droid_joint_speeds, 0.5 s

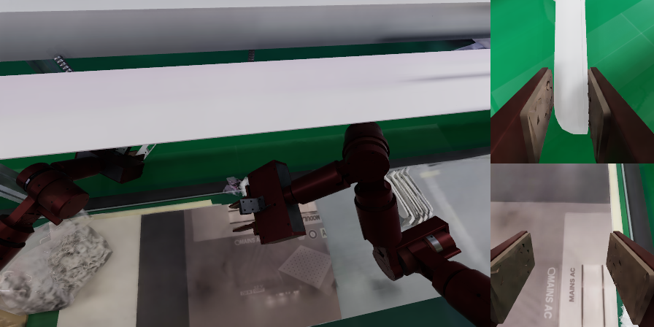R joints 149 -86 -110 -104 57 109 -41, 387 -60 144, 0 63 -77, 100 1 0, 44. L joints 34 81 -43 -79 -23 58 -11, 646 201 8, 52 -37 -77, -57 -82 0, 18. Base. Head -10 64. Camera 273 -14 655, 42 -15 -89, -17 -98 8

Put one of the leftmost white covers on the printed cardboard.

[0.00, 0.00, 0.00, 0.00, 0.00, 0.00, 0.00, 0.41, 0.00, 0.00, 0.00, -0.01, 0.00, 0.02, 0.00, 0.40, 0.000, 0.000, 0.000, 0.00, 0.00]
